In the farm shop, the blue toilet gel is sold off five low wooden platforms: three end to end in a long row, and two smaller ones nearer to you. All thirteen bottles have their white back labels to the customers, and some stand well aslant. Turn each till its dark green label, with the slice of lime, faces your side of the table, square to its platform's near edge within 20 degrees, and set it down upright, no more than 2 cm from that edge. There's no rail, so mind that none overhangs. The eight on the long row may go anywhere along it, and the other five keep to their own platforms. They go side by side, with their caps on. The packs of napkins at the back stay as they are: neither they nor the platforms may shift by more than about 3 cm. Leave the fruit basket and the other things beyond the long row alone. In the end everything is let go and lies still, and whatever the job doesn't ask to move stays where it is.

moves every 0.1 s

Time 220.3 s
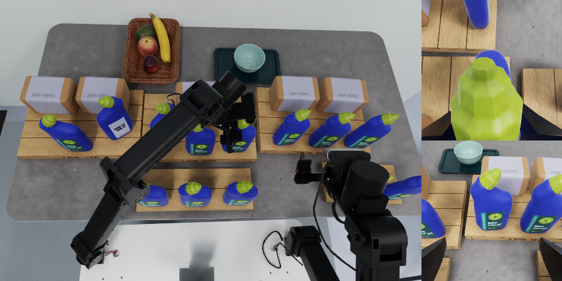C567 R578658312499561579600499502087 L533684338549587503503502400038

L504500495497501498490
L502499498
hold
hold
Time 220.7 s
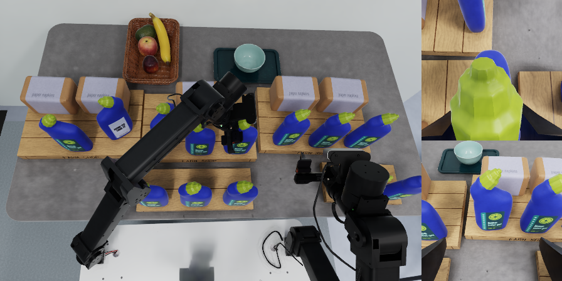C567 R578658312499561579600499502087 L534685337550587502502501400038

hold
hold
hold
hold
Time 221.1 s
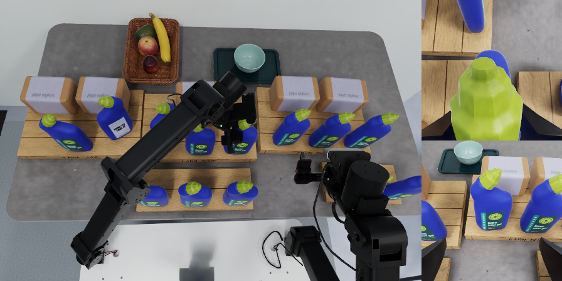C567 R578658312499561579600499502087 L534684337550587501502500400038

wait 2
L501505502
L503510504
L504512505501500499490
L504511505
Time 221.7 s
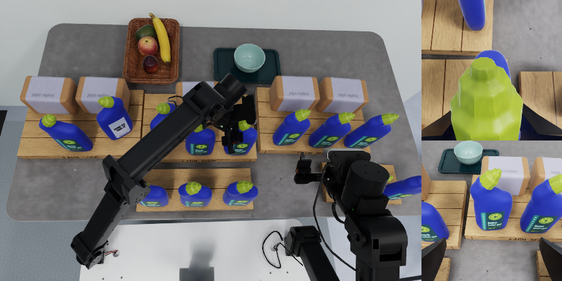C567 R578658312499561579600499502087 L535688338550587501502500400038

L502508503
L500509502
L497515501500500503490
L495522501498500506490
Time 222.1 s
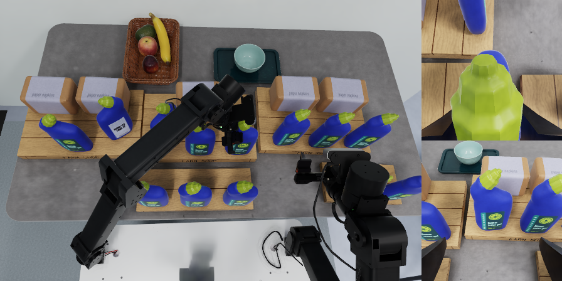C567 R578658312499561579600499502087 L535688338552585501502500400038

L495520501499499506540
L495519501499499506540
L496514501500500506540
L496507501500500504525
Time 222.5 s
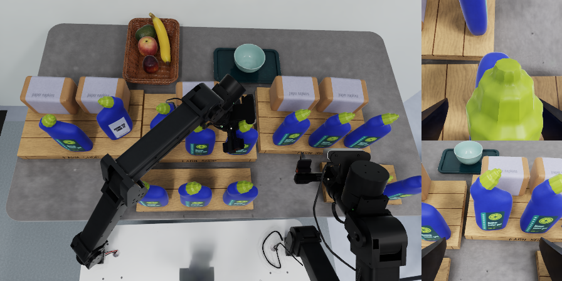C567 R578658312499561579600499502087 L536688339553585501502500400081

L490500498501498506510
L484494497501495508500
L470482498501490512500
L457474500500486514500
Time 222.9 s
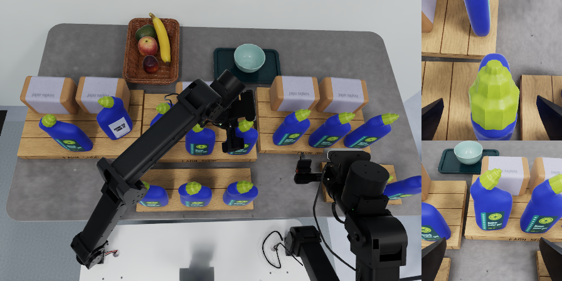C567 R578658312499561579600499502087 L534682338552585504505502400087

L440476502499482512500
L430481504498480510500
L426482510500479504500
L428483512501480501500
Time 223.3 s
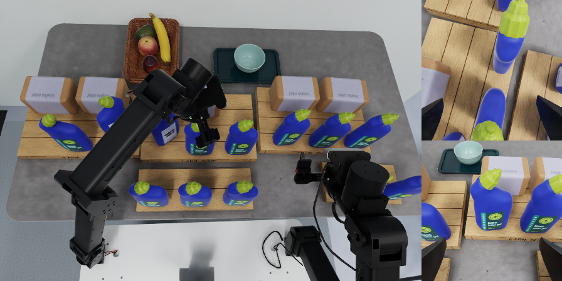C567 R578658312499561579600499502087 L509667339547587516529501404087

L429488516502481499500
L430493518502481498500
L434502515501481497500
L439507512500482497500
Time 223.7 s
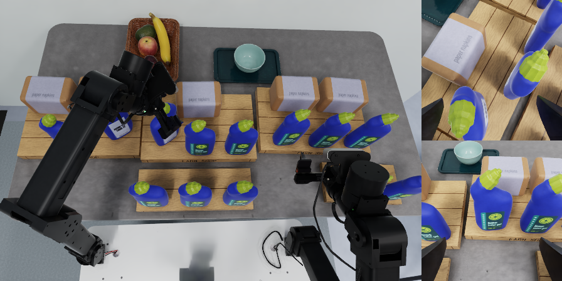C567 R578658312499561579600499502087 L483662344549582530551501414087

L455511507499486498500
L467512505498489500500
L482512501498494502500
L490511499498497503500
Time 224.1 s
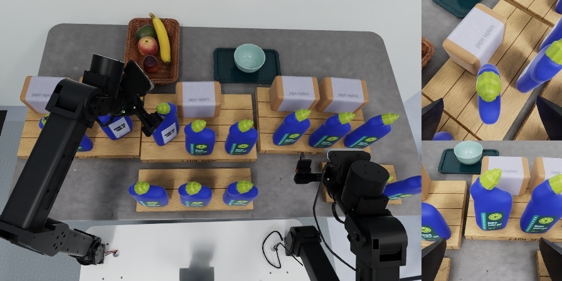C567 R578658312499561579600499502087 L474662346549580536560499420087

L494510498498498504500
L494510498497498504500
L493511499497498504500
L493510498497498504500
L494509499498498504500
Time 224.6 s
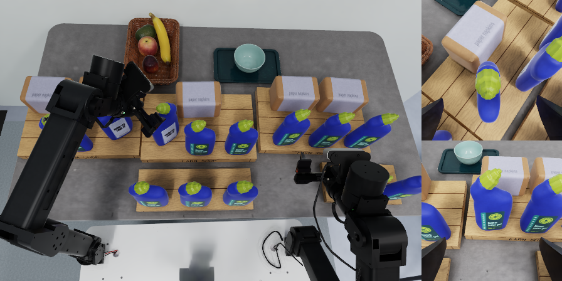C567 R578658312499561579600499502087 L473663345548580535560499420087

L496506499499499503500
L498504500
L499502500
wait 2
L502507501
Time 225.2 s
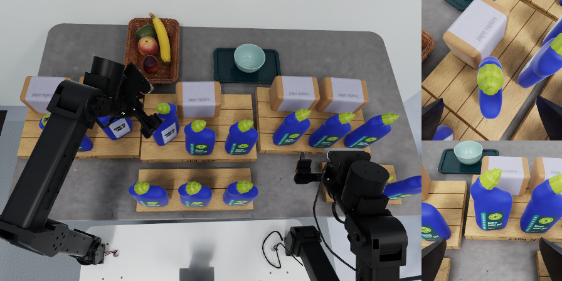C567 R578658312499561579600499502087 L473665345546582535561499421087

L503514502
L507524506
L510529509
L512531510502500499489
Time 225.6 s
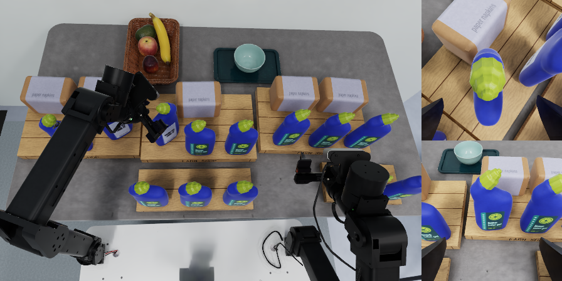C567 R578658312499561579600499502087 L474674346546583533561498421087

L511531511502499499489
L509524510502499499479
L507519509502499499485
L505507506502500499460
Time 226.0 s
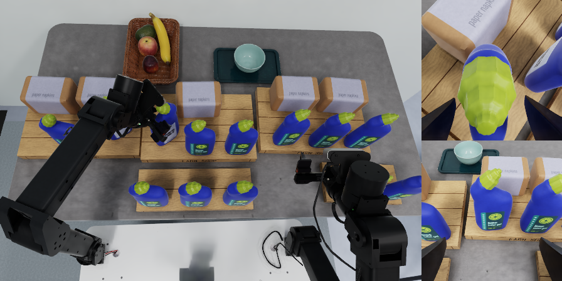C567 R578658312499561579600499502087 L477685348546582534561499421057

L503502504502500499460
L502499502501500499460
L502498502501500499464
L502499502501500499464
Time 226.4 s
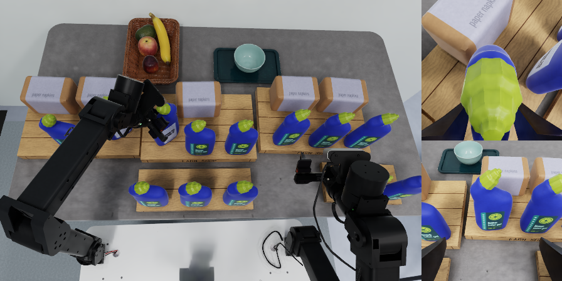C567 R578658312499561579600499502087 L477686348545582534561499421037

L502499502501500499464
L502492502
L502486502
L501484501
L502482501
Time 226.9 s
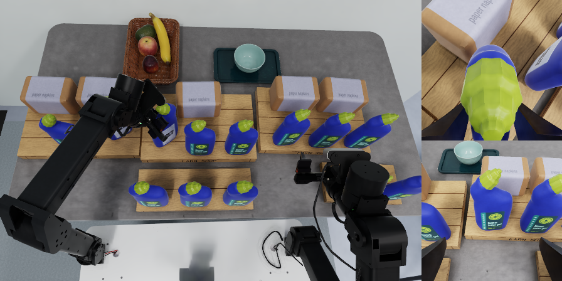C567 R578658312499561579600499502087 L477685348544584532562498421037

L503483503503501498490
L504485505504501497490
L504486505504501497490
L505487505504501497490
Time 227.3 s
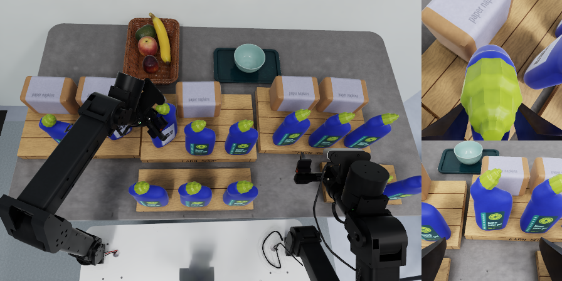C567 R578658312499561579600499502087 L477685347543585531562498421037

L505487505504501497490
L505486505504501497490
L504489504504501497490
L503493502503501497490
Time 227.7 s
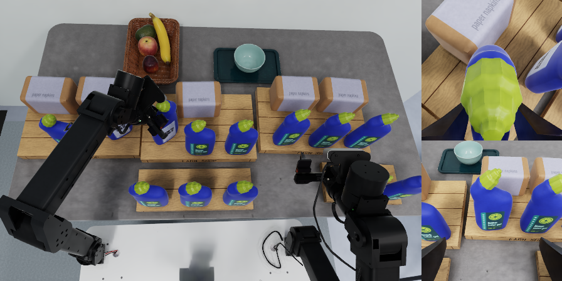C567 R578658312499561579600499502087 L477682349544583534562499421037

L503495501
L502497499
hold
hold
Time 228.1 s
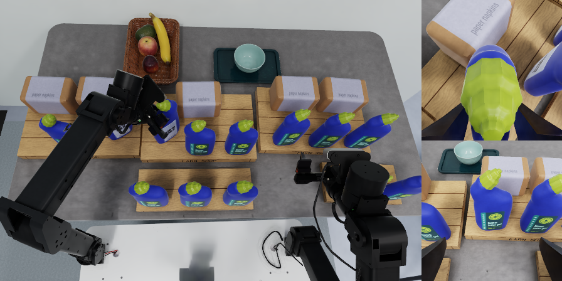C567 R578658312499561579600499502087 L478681349546582534561499421037

hold
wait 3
L492498497500495500490
L485497494500491500490
L470495487500481501490
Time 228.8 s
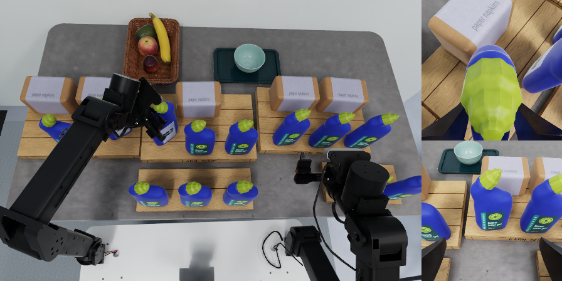C567 R578658312499561579600499502087 L475680346545581537566498425037

L458494484500474501490
L445495479500465502490
L439496477500461502490
L435498475499459502490
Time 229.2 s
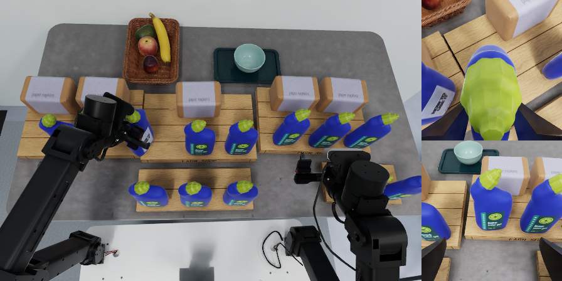C567 R578658312499561579600499502087 L456677336527581552590499456037

L434499474499458501490
L433500474500458502490
L431499474500458503490
L430499476499458503490
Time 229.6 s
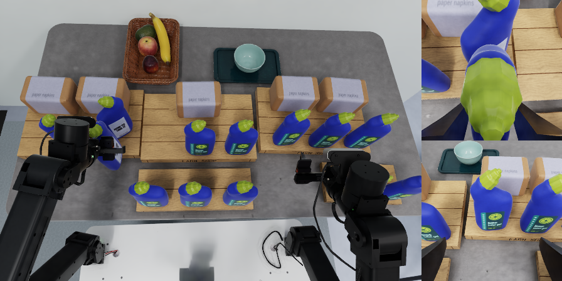C567 R578658312499561579600499502087 L435676324501581558600497503037

L429499477499457503490
L432499482499459504490
L434499485499462504490
L435498494499463504490
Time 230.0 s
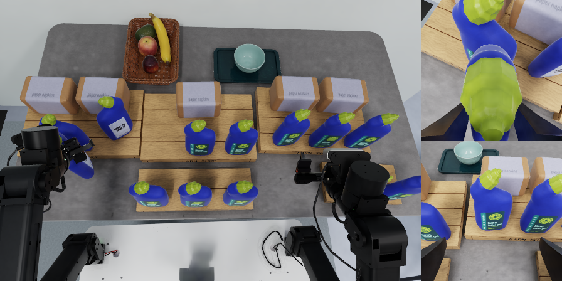C567 R578658312499561579600499502087 L413676318476583551587496549037

L435497501499463504490
L433495510499462505490
L431494515500461505490
L435497523500459506490
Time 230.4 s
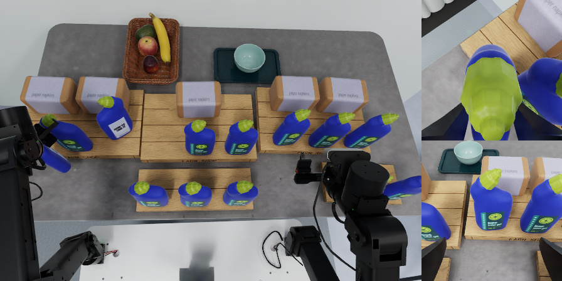C567 R578658312499561579600499502087 L392677322458584534558496581037

L440500527499457506490
L456505528498458506490
L469508524497460505490
L482507513495468506490
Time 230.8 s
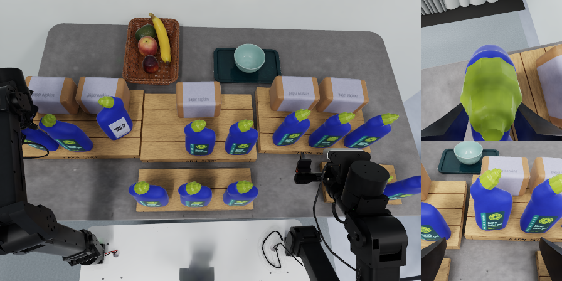C567 R578658312499561579600499502087 L379681337449585513517494598037

L487506505495475507490
L488500494494485508490
L487496489493492509490
L487493486493495510490
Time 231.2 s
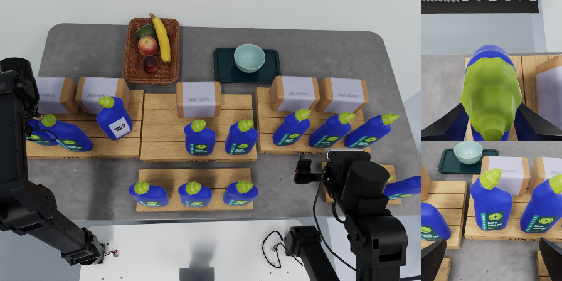C567 R578658312499561579600499502087 L380683340449586507503494600037

L487494487493496510490
L487495487493496510490
L488495487493497509490
L489495489494497509490
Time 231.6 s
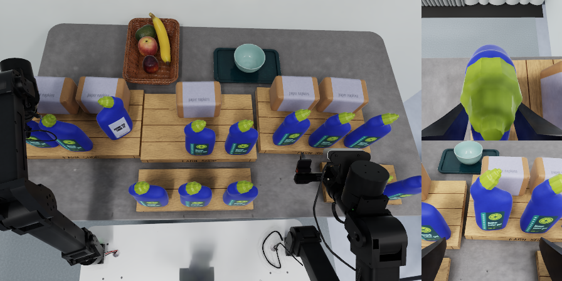C567 R578658312499561579600499502087 L378682338447584503501497600037

L491495493495498507490
L493496495497499505490
L496497497498499503490
L497498498
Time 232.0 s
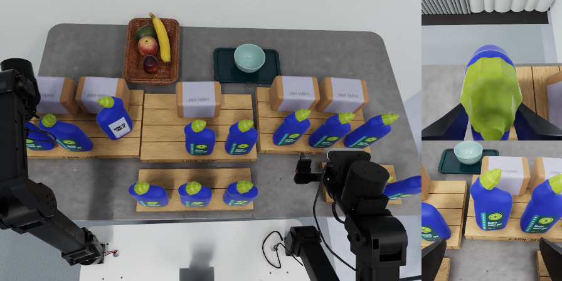C567 R578658312499561579600499502087 L377681337443582500500500600037

L498498498
hold
hold
hold
L497505502501500500490
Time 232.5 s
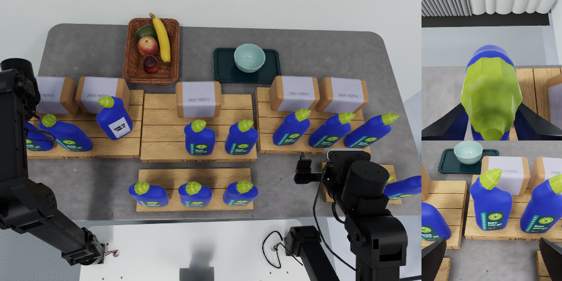C567 R578658312499561579600499502087 L377681337442582499500501600037

L495510504
L496512505502500499490
L497512504
L499512503
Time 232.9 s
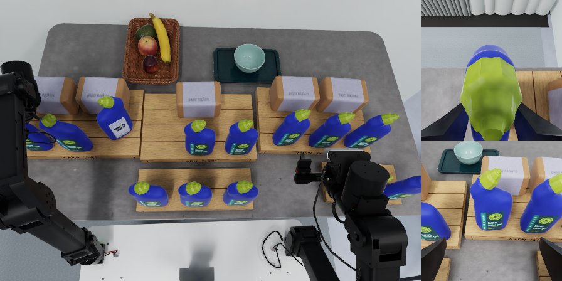C567 R578658312499561579600499502087 L375684337442581500499499600037

L501512502
L504513501500502497490
L506513500499502496490
L506512500499502495540
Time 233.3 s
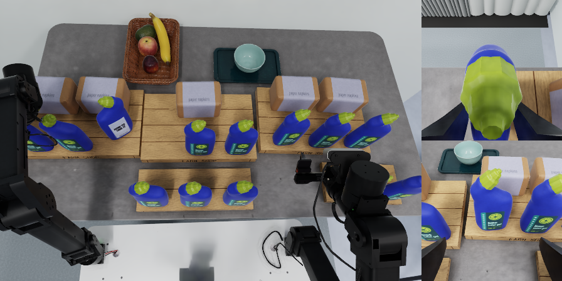C567 R578658312499561579600499502087 L375686337441581500499499600039

L506511500498501495540
L506508501499501495540
L506506501500501495526
L512502501498507492511
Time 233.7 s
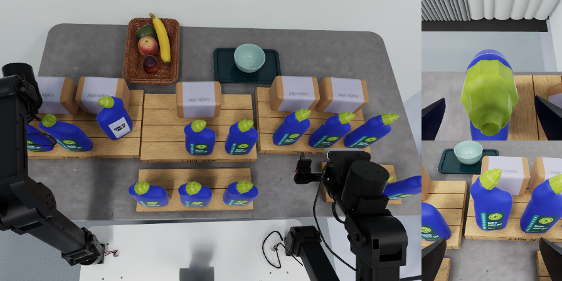C567 R578658312499561579600499502087 L374685338439580500499499600085

L517499501497513489500
L529493503492525483500
L539491505488534479500
L546492507485542479500
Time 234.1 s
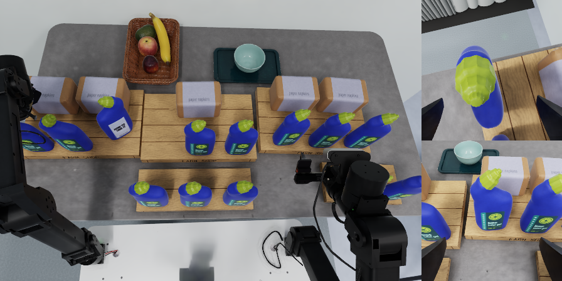C567 R578658312499561579600499502087 L379677339450586509527505596087

L550494509484547480500
L551497510484550483500
L550499509485551485500
L549499508487551488500
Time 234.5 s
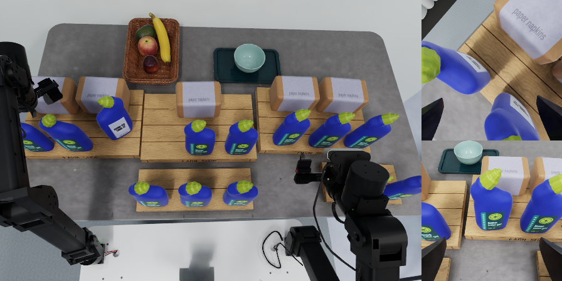C567 R578658312499561579600499502087 L392671344468593517575514564087

L549498507489551489500
L551499506491552489500
L552500505492552489500
L554500504495552489500
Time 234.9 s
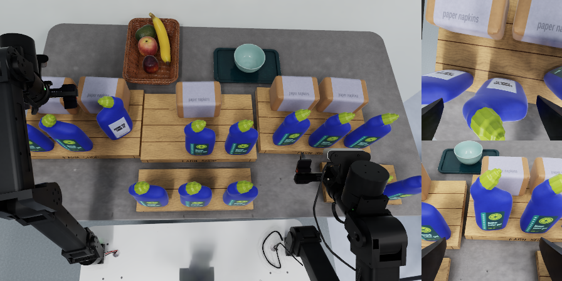C567 R578658312499561579600499502087 L405667347484596522598515509087

L556501504497552489500
L557500504500552488500
L558499504503553487500
L558500504505550486500
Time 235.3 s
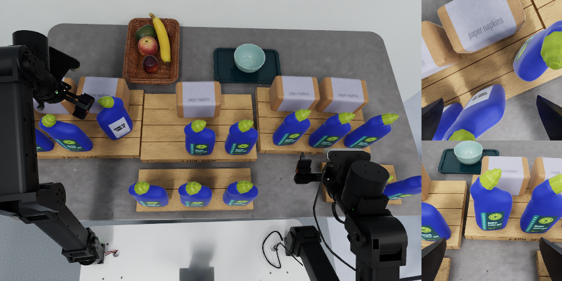C567 R578658312499561579600499502087 L420665350503596526587510451087

L557498504507548485500
L548498503506538485500
L540499501504529486500
L529500500502517488500
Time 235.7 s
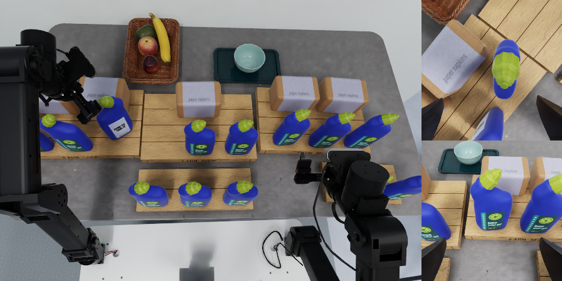C567 R578658312499561579600499502087 L431664352520594529562511422087

L522502500500510489500
L518503499498505490500
L517503498497504490500
L517503498497504490500
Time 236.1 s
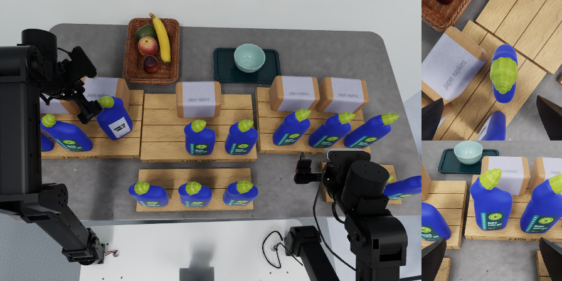C567 R578658312499561579600499502087 L432664352522593529559511420087

L517503497497504490500
L514502497498503491500
L511501498499502493500
L507499499500502496500
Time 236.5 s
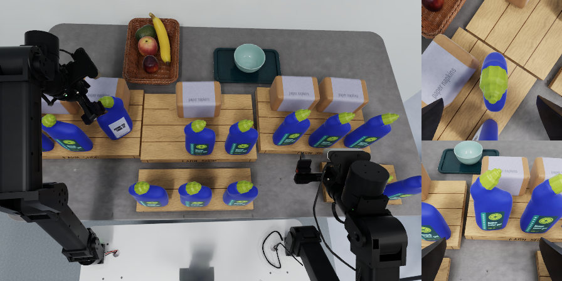C567 R578658312499561579600499502087 L435665352528592526558505419087

L504498500
L502498500
hold
hold
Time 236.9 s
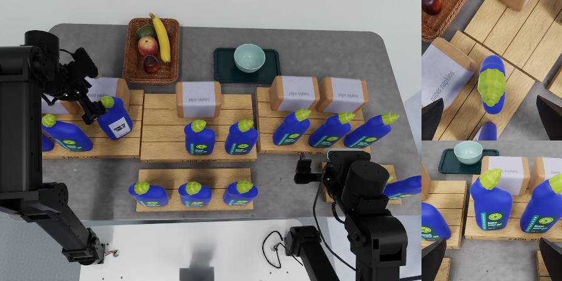C567 R578658312499561579600499502087 L436665352530592526557505418087

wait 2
L502510501499500500500
L503520502497501500500
L505535504495501500500
L506544506495501501500
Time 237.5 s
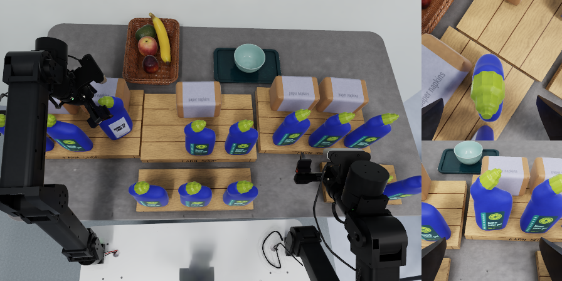C567 R578658312499561579600499502087 L438674352531593521556500417087

L506540506496501501475
L504530506498501501475
L500516504499500501460
L499507502500499501460
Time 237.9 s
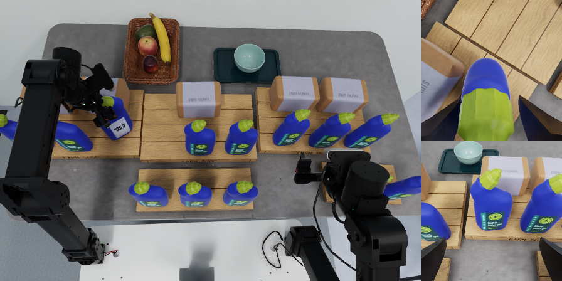C567 R578658312499561579600499502087 L440684353531593518554498416044

L498503501500499501460
L499503499499499501465
L499503499499499501465
L499503499499499501465
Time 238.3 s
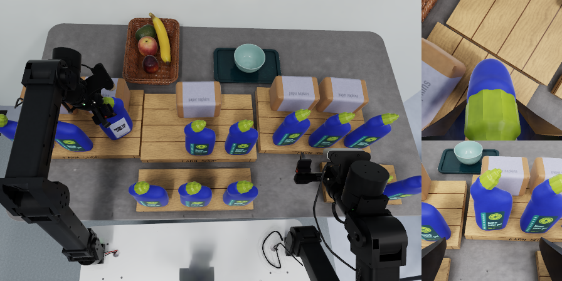C567 R578658312499561579600499502087 L440684353531593518554498416035

L498496500
L498490500
L499488499
L500485499
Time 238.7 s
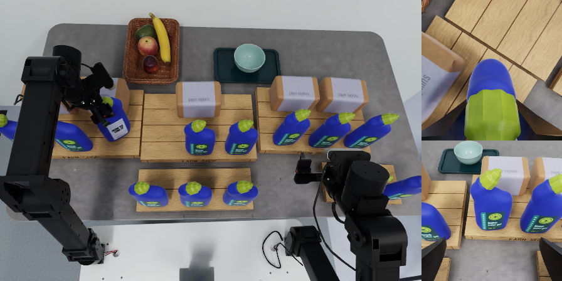C567 R578658312499561579600499502087 L438683353529595515555497417035

L502487501
L503490502503501498490
L503492502502501498490
L503492503503501498490
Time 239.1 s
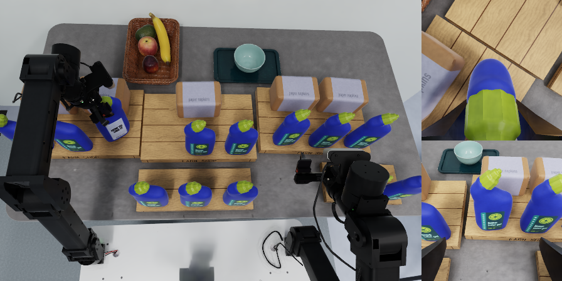C567 R578658312499561579600499502087 L438682352528595515555496417035

L503492503503501498490
L503492503503500498490
L503493503503500498490
L503495502
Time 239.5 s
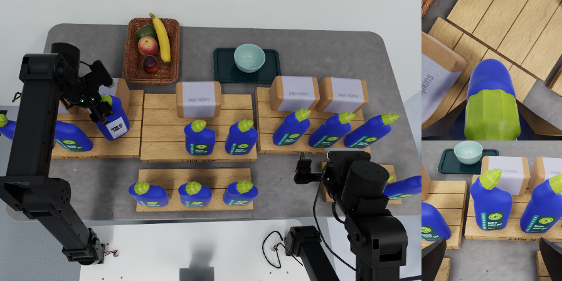C567 R578658312499561579600499502087 L438681353529595516555497417035

L503496501
L502497500
L501498500
hold
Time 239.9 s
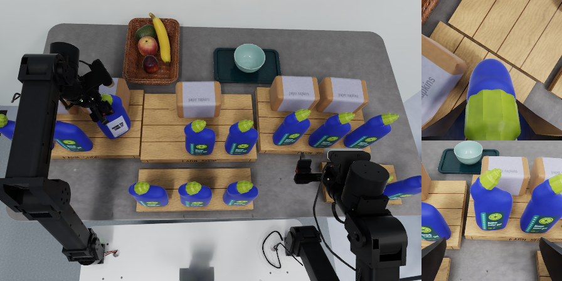C567 R578658312499561579600499502087 L439680353530594517555498417035

hold
hold
L499498498500493500490
L498496496500485500490
L495494493500470500490
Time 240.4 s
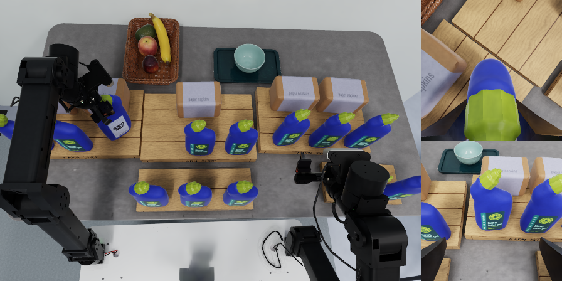C567 R578658312499561579600499502087 L439679352529593521565497424035

L491495491500459501490
L489497491500452501490
L488499492501449501490
L487500493501448502490
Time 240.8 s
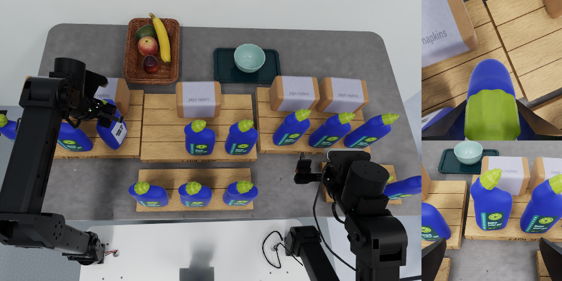C567 R578658312499561579600499502087 L438678346514594531595496469035

L485499494501447502490
L484498494502447503490
L483498493502446503490
L482499490501446503490
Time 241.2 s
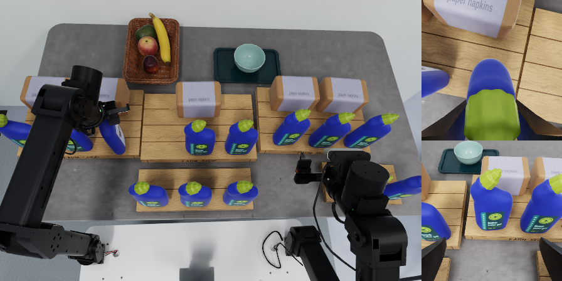C567 R578658312499561579600499502087 L437677341494595532595495530035

L480499488501446504490
L479499489501446506490
L479499489501446506490
L479501489500448507490
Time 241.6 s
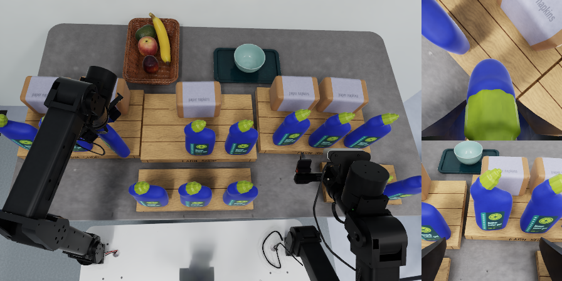C567 R578658312499561579600499502087 L435678336479596520559496581035

L479504487500450508490
L479506489500461509490
L480505491500471509490
L482501496500484509490
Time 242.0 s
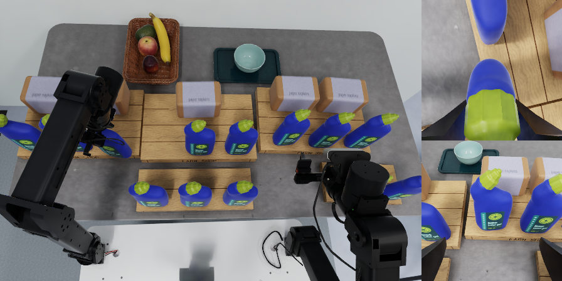C567 R578658312499561579600499502087 L434680333474596508519497598035

L483499499500493510490
L484497499500497510490
L484497499499499510490
L484497499499499510490
